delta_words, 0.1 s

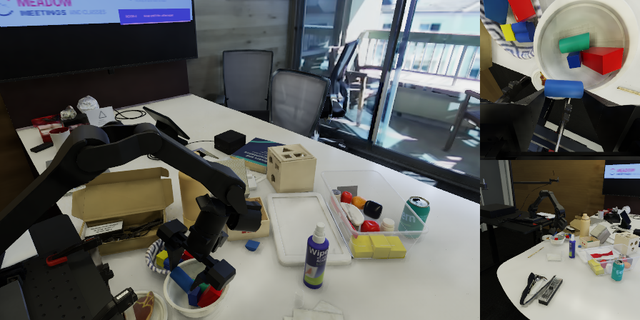R -130 528 460, -43 90 -11, 77 30 -56, 55. Camera 638, 0 46 89, 100 1 0

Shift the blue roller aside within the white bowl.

R right 1 down 14 tipaway 0 close 6
